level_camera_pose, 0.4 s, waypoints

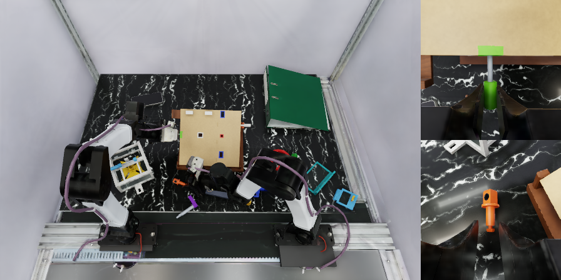R -102 947 367, -91 32 25, 30 12 95, 27. L -168 871 545, 72 62 29, -4 46 -89, 15. Camera 968, -1 86 51, 100 1 0
R475737342409532525530512595027 L458718386572562529496546411015

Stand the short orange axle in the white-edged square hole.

R473735343408530525530511595026 L458717387572562530496546411000
